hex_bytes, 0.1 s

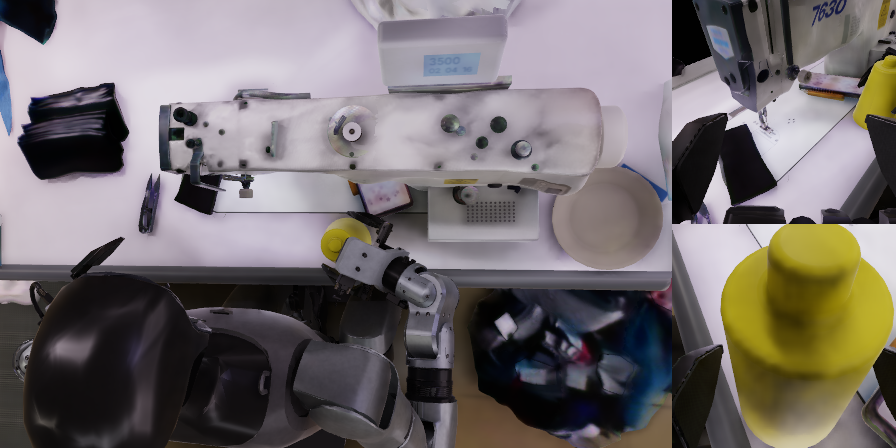R -116 807 -30, -77 51 38, 44 1 90, 81. L -365 676 -60, 71 16 68, 68 9 -73, 81. Camera 863, -15 99 0, 99 15 0

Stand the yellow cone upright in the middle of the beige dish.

8008008008008008000D9800800800800800800009
